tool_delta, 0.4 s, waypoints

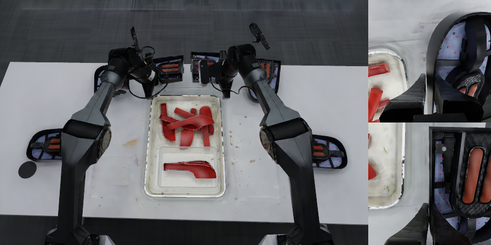R 110 780 538, -17 94 29, -6 -30 95, 3. L -106 786 538, 34 91 24, -2 -25 97, 9. Camera 856, -1 90 43, 100 2 0

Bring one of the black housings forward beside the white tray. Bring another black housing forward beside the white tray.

R500500500500500500497 L499502499499500500491
